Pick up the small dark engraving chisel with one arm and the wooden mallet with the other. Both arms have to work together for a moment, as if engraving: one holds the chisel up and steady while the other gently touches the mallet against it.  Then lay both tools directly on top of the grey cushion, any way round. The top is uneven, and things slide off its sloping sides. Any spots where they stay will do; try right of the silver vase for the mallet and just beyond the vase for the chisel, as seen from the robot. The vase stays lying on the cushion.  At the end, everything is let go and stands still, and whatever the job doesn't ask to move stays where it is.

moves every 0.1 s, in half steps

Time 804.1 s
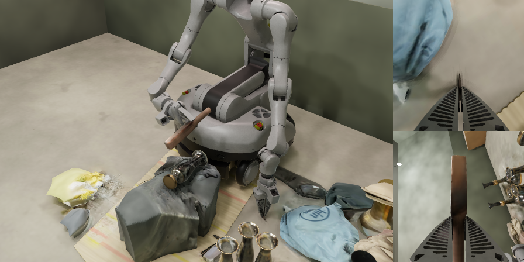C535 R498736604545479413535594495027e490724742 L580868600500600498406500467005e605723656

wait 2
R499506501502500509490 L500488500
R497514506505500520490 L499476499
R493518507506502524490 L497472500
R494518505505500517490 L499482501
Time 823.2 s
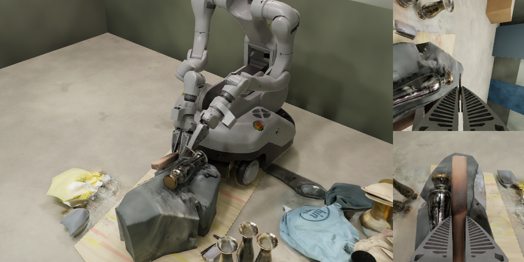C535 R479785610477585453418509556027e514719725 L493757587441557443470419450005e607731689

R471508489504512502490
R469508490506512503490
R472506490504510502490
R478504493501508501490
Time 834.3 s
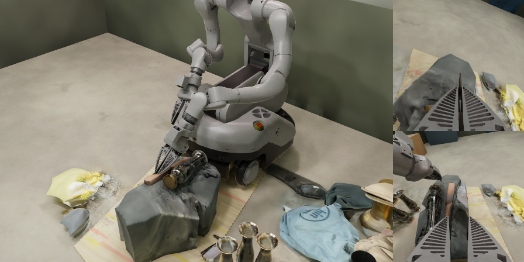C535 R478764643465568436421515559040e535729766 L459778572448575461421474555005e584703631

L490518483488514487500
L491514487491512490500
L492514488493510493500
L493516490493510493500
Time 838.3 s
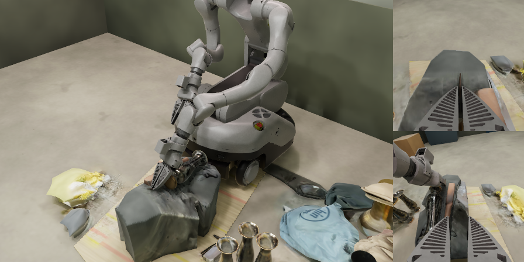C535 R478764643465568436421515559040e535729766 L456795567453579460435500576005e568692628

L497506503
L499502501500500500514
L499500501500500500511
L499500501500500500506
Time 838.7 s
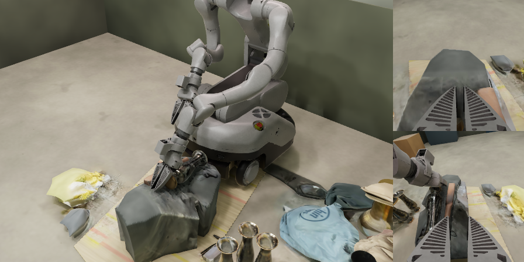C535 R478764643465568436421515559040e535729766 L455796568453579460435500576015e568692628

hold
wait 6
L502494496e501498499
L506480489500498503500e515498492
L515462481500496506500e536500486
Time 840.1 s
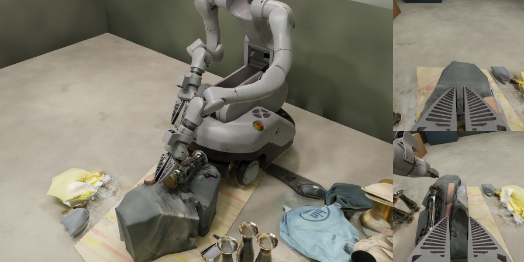C535 R478764643465568436421515559040e535729766 L461777562449574456432496573015e583692623

L555416501494500505500e586488484
L558420510494504503500e583484487
L553428520494506500500e574482492
L548442526493506498500e563482495
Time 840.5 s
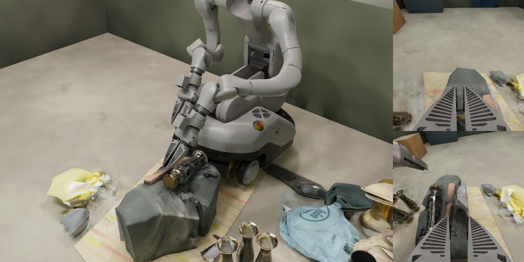C535 R478764643465568436421515559040e535729766 L470762564446570454433497574015e597689621

L538458527496506498500e548484497
L525478518e531488499
L514494509e513494499
L505500506
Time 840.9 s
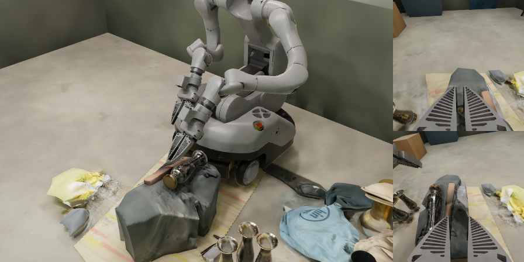C535 R478764643465568436421515559040e535729766 L475756566446570453434500575015e603687621

L503502506
L503502506
L501502507
L501502504
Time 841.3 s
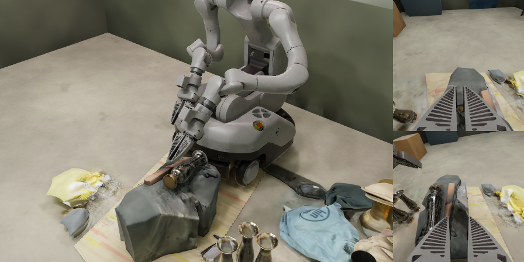C535 R478764643465568436421515559040e535729766 L475756567446570453434499576015e603687621

hold
hold
hold
hold
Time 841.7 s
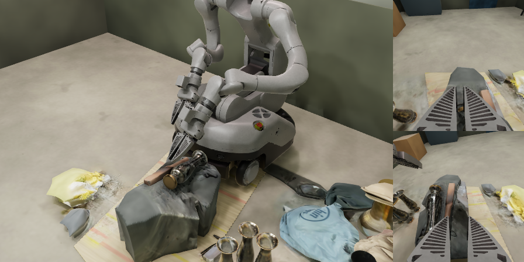C535 R478764643465568436421515559040e535729766 L475756567446570454435499576015e603687621

hold
hold
hold
hold
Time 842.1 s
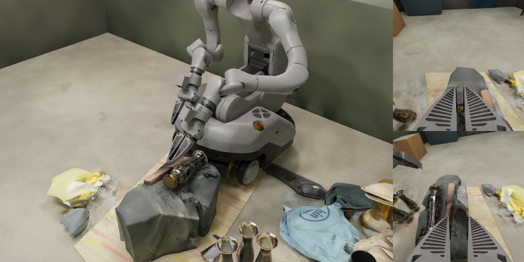C535 R478764643465568436421515559040e535729766 L475756567446570454435499576015e603687621

hold
hold
hold
hold
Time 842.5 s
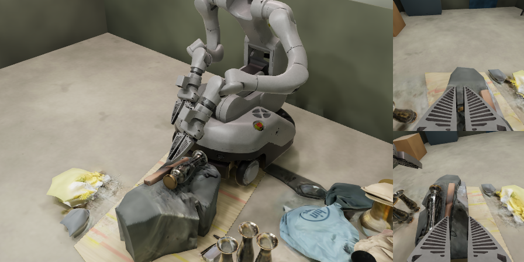C535 R478764643465568436421515559040e535729766 L475756567446570454435499576015e603687621

done
